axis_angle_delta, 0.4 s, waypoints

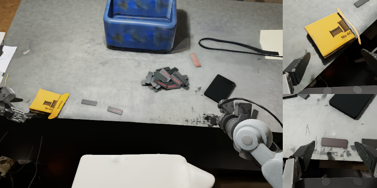R 572 -327 43, 60 -3 -80, -5 -100 0, 76. L 605 385 63, 43 -42 -80, -69 -72 0, 91. Camera 145 1 850, 55 -5 -83, -3 -100 4

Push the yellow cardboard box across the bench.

right position: 0.7 0.0 -0.5; rotation: 0.01 0.41 -0.91 5.7; gripper: 7.6
left position: 0.8 0.4 -0.6; rotation: 0.23 0.17 -0.96 6.5; gripper: 9.0
